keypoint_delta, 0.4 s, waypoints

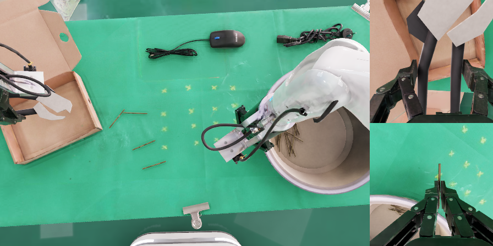R 143 817 97, -10 99 -7, -59 0 81, 4. L -395 776 171, -4 100 2, 14 2 -99, 64. Camera 953, 0 99 16, 100 0 0

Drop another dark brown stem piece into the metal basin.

R616509516490500505497499499 L500500500494499541505501459
